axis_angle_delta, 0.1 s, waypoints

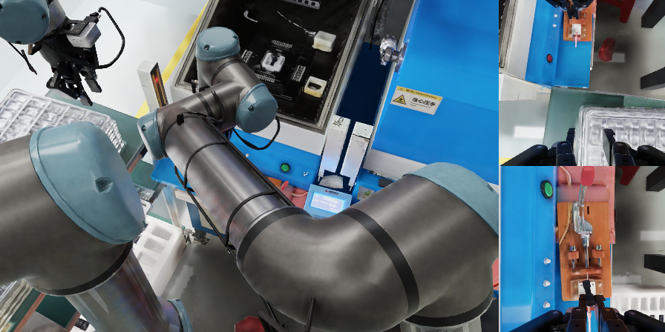R 522 218 101, -9 1 -100, -100 -1 9, 13. L 476 477 252, 0 -17 -99, -100 -7 1, 34. Camera 15 -50 937, 51 20 -84, 36 -93 0

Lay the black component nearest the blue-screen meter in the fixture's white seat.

right position: -0.2 2.2 -2.2; rotation: -0.07 0.09 -0.99 9.2; gripper: 0.0
left position: 0.0 0.0 0.0; rotation: -0.11 -0.37 -0.92 0.6
